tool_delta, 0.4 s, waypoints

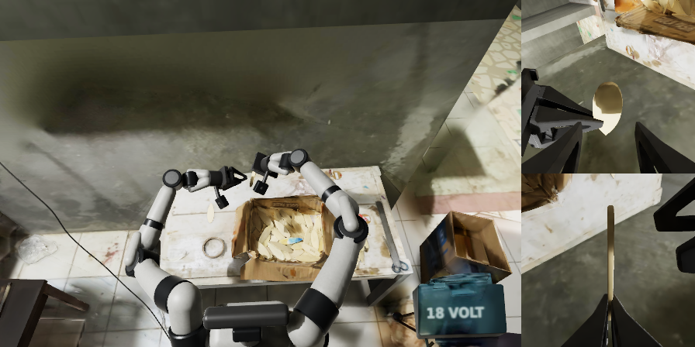R -38 979 697, -46 80 37, -84 -53 10, 2. L -94 977 650, 84 47 27, -53 83 19, 43. Camera 1332, -2 82 57, 100 2 0

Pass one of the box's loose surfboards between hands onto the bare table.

R500500500500500500498 L500496543503501502501
